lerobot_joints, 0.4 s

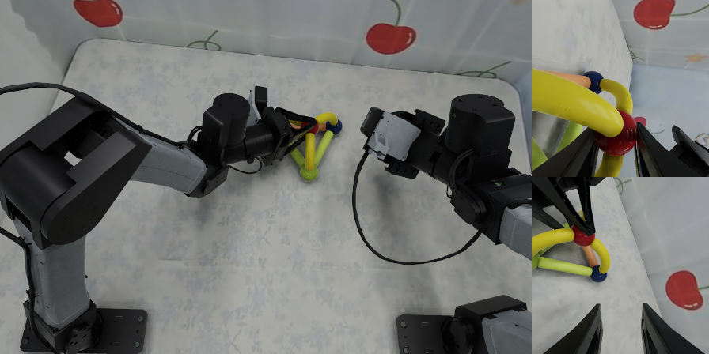R joints 14 68 30 5 -16 -57, 327 -178 143, 71 47 -52, 69 -36 62, 36. L joints -38 120 51 50 24 -82, 361 -60 79, 43 -85 -29, 14 -26 96, 34. Camera -11 2 696, 40 2 -92, 2 -100 -1
{"right_j1.pos": 14.4, "right_j2.pos": 68.2, "right_j3.pos": 30.0, "right_j4.pos": 5.2, "right_j5.pos": -16.2, "right_j6.pos": -57.4, "right_grip.pos": 37, "left_j1.pos": -38.0, "left_j2.pos": 120.1, "left_j3.pos": 51.4, "left_j4.pos": 49.7, "left_j5.pos": 24.0, "left_j6.pos": -82.3, "left_grip.pos": 35}

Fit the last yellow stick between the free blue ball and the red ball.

{"right_j1.pos": 14.3, "right_j2.pos": 67.2, "right_j3.pos": 30.6, "right_j4.pos": 3.6, "right_j5.pos": -16.1, "right_j6.pos": -57.7, "right_grip.pos": 37, "left_j1.pos": -38.0, "left_j2.pos": 120.2, "left_j3.pos": 51.4, "left_j4.pos": 49.8, "left_j5.pos": 24.1, "left_j6.pos": -82.3, "left_grip.pos": 0}
